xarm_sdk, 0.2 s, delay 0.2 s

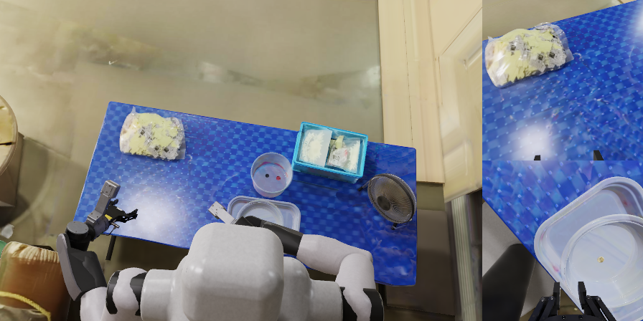R 200 -1 123, 4 -3 -100, 76 -64 6, 23. L 269 421 174, 53 -22 -82, -41 -91 -1, 70. Camera 16 5 1548, 31 2 -95, 7 -100 0
right.set_servo_cartesian([199.7, -0.8, 122.7, 176.8, -0.2, 50.0])
right.set_gripper_position(278)
left.set_servo_cartesian([268.9, 420.9, 174.4, -179.1, -35.0, -24.6])
left.set_gripper_position(850)

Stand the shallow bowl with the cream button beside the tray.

right.set_servo_cartesian([200.0, -0.3, 116.2, 177.1, -0.2, 49.9])
right.set_gripper_position(275)
